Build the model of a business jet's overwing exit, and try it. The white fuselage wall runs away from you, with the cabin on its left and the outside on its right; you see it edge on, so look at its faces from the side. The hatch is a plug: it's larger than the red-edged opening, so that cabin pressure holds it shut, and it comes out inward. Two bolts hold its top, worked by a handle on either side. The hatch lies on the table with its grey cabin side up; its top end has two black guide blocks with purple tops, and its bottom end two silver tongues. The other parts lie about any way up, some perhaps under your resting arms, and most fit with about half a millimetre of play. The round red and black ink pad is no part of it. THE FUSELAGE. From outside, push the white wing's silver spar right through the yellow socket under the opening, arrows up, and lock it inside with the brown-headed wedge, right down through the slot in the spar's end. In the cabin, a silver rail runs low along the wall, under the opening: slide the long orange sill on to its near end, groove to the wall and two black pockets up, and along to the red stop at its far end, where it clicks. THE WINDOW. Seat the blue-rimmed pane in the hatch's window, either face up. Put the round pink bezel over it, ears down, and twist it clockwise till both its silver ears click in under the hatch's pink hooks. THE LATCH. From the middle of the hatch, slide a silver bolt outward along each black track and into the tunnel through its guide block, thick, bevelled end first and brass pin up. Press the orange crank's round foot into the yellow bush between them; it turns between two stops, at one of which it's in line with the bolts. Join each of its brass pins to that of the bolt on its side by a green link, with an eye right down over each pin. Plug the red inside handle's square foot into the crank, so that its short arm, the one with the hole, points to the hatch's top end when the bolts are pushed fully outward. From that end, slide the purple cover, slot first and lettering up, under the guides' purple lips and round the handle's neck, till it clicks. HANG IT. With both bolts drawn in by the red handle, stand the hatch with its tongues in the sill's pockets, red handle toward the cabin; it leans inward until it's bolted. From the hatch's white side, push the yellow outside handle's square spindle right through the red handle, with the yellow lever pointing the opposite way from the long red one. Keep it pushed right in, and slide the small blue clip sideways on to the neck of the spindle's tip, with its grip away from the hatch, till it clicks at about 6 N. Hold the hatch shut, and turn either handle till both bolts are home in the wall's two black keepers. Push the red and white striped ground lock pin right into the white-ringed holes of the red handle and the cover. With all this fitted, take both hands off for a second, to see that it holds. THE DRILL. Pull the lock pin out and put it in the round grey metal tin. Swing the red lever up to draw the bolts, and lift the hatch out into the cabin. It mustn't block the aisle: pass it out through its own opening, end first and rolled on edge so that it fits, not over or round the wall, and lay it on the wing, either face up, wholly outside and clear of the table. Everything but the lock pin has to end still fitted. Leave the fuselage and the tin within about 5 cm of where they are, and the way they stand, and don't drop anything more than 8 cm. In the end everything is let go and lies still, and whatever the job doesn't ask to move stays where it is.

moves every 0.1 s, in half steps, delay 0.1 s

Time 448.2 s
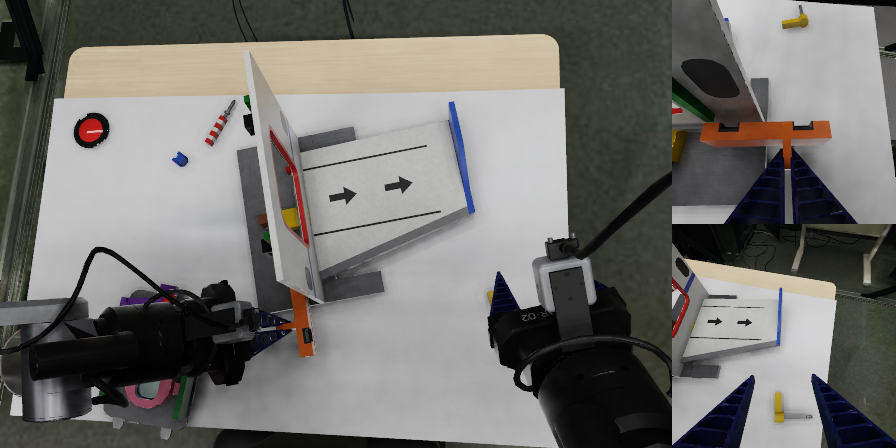C577 R527665273483566574598501522058e557576172 L457699259575565512516500401008e351615240

L506504492
L508502498
L510502505
L512504507
L508502506
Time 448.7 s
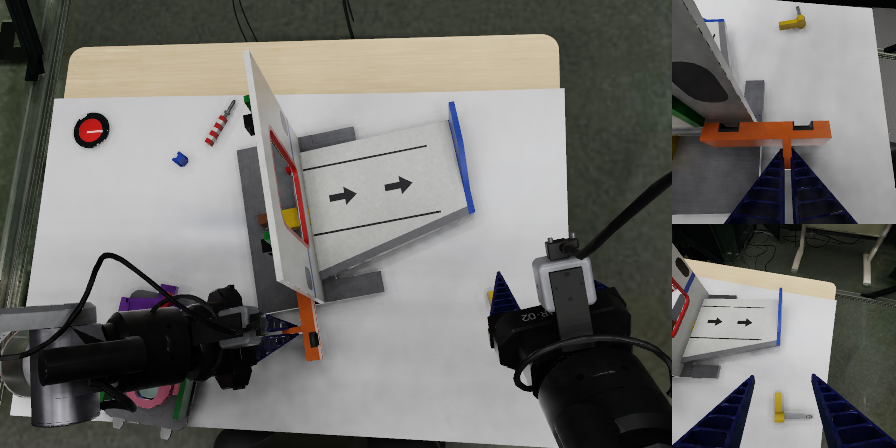C577 R527665273483566574598501522058e557576172 L459700258575565512516500401008e353617239

L504500502
hold
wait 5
L502498502
L502498506502498498494
L500496508
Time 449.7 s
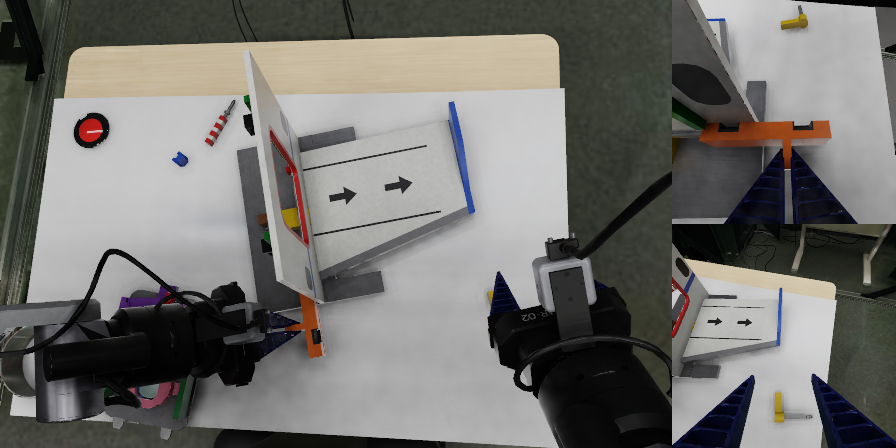C577 R527665273483566574598501522058e557576172 L460701259575565513516500401008e354617240

L501496510
L501498510
L500500508
L500500506
L500500508
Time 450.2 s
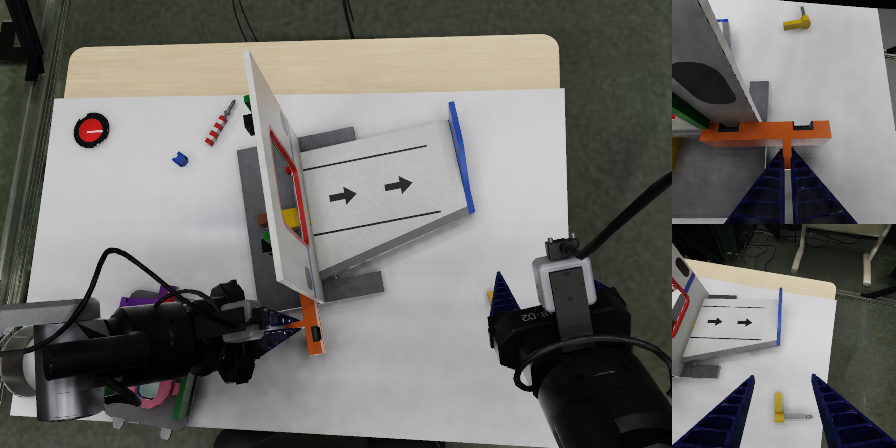C577 R527665273483566574598501522058e557576172 L460701260575564513517500401008e354617239

L500502508
L500502506
L500500506
L500498508
L500500500
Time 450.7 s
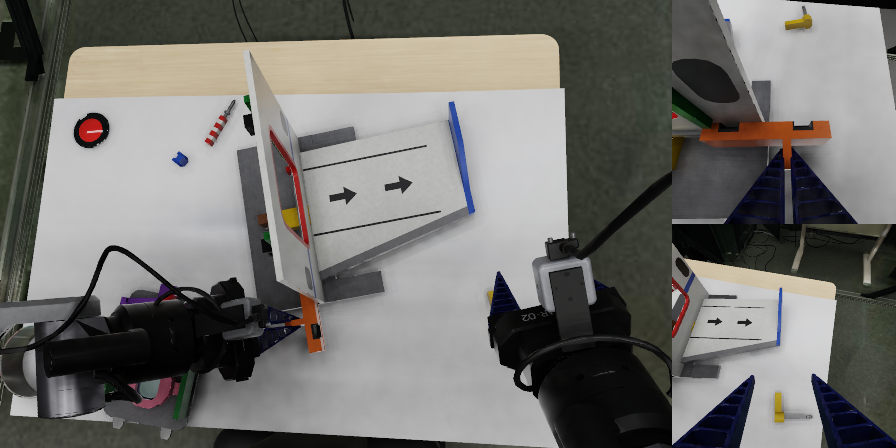C577 R527665273483566574598501522058e557576172 L459702260575564513517501401008e354617240

hold
hold
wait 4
L498500506
L499500512
L497500516
